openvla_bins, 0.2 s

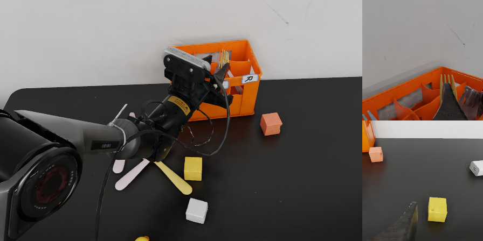R 370 155 418, 12 -45 89, 99 1 -12, 100. L 71 -112 620, 57 -64 51, 82 47 -33, 34. Camera 558, -4 -65 -75

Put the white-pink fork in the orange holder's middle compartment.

128 128 128 128 128 128 255 124 129 122 128 128 128 88
